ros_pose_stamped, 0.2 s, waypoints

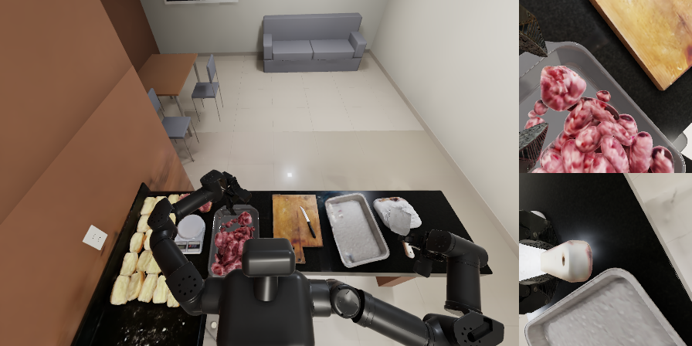R 281 -682 157, 40 -12 -91, 42 90 7, 28. L 459 137 132, -17 -20 -97, -77 64 0, 82. Camera -96 -4 1180, 62 3 -79, 2 -100 -3
right_pose: {position: {x: 0.2811, y: -0.6817, z: 0.1572}, orientation: {x: 0.218, y: 0.952, z: -0.015, w: 0.216}}
right_gripper: {position: 0.0281}
left_pose: {position: {x: 0.4585, y: 0.1373, z: 0.1320}, orientation: {x: 0.419, y: -0.898, z: 0.055, w: 0.120}}
left_gripper: {position: 0.0820}

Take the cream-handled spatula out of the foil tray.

right_pose: {position: {x: 0.2609, y: -0.7486, z: 0.1471}, orientation: {x: 0.354, y: 0.914, z: -0.041, w: 0.195}}
right_gripper: {position: 0.0000}
left_pose: {position: {x: 0.4584, y: 0.1373, z: 0.1319}, orientation: {x: 0.418, y: -0.899, z: 0.054, w: 0.119}}
left_gripper: {position: 0.0827}
